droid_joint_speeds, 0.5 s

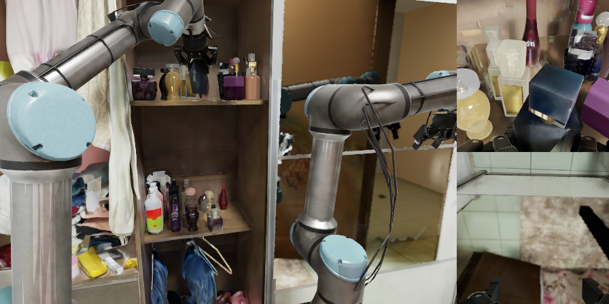R joints 0 -86 77 -81 -61 -91, 265 -899 417, 48 0 -88, -2 100 -1, 88. L joints -134 -98 -49 -77 112 -200, 438 -72 699, 74 -19 -65, -24 -97 0, 58. Camera -554 53 634, 95 -22 -22, -23 -97 0

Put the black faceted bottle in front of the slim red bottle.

[0.00, 0.00, 0.00, 0.00, 0.00, 0.00, 0.00, 0.02, 0.08, 0.05, -0.07, -0.17, 0.16, 0.79]
